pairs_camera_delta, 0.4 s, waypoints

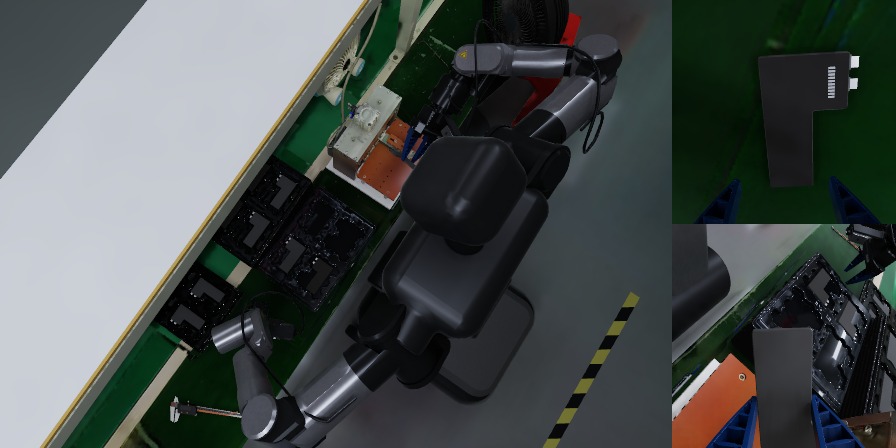R 199 -180 1138, -46 79 41, -78 -14 -61, 31. L -232 296 1260, 0 16 99, -15 97 -16, 49. Camera 1341, 0 -17 -99

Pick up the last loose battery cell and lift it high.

R: position x=-87 y=+92 z=-21 rotation rx=-6.5 ry=+16.2 rz=-3.6 grip=-11 | L: position x=+0 y=+3 z=+3 rotation rx=+0.2 ry=-0.2 rz=-1.6 grip=+1
